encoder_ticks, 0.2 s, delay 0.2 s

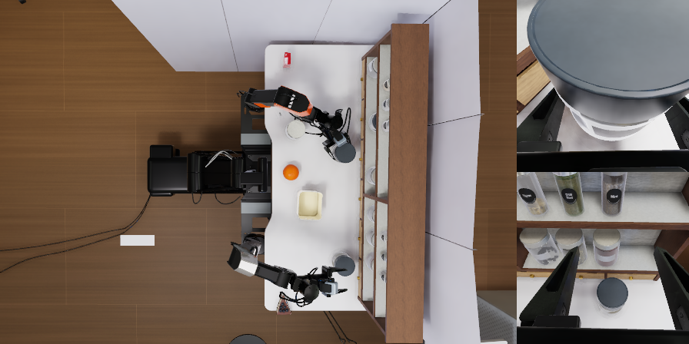R joints -19 82 -84 20 19 -5, 351 -383 357, 96 2 -27, 2 -100 0, 68. L joints -20 113 -40 -48 -33 14, 386 96 67, 52 -77 -37, -82 -57 1, 84. Camera 10 55 2001, 1 -3 -100, 100 2 1
1837,2979,1089,2278,2267,1992,68,1826,3337,1593,1506,1671,2207,84

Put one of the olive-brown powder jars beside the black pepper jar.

1837,2979,1089,2278,2267,1992,69,1817,3316,1590,1519,1695,2196,71
